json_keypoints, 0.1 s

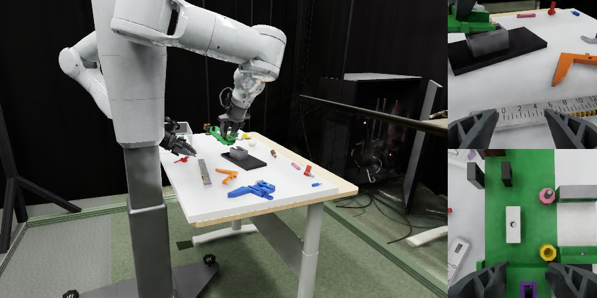R 336 166 102, -16 43 -89, 97 24 -6, 36. L 181 137 51, 82 -30 -49, -34 -94 1, 41. Camera -75 -883 422, 33 89 -32, 94 -35 0
{"right": {"points": [355.4, 114.6, 208.4, 309.2, 159.4, 103.3, 363.5, 172.8, 100.1]}, "left": {"points": [82.8, 172.6, 110.5, 170.5, 108.1, 51.6, 191.2, 165.0, 51.3]}}

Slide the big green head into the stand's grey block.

{"right": {"points": [359.5, 171.9, 209.9, 341.4, 204.7, 95.4, 361.0, 208.7, 95.2]}, "left": {"points": [81.8, 173.9, 109.1, 169.6, 109.9, 49.8, 190.1, 166.9, 49.5]}}
